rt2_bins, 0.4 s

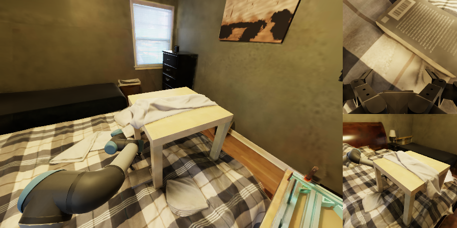R 612 -482 -33, -47 -22 -85, -43 90 1, 85. Camera -2 -247 793, 64 -57 -51, -64 -77 5

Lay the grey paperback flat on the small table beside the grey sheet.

0 110 146 128 127 128 144 0
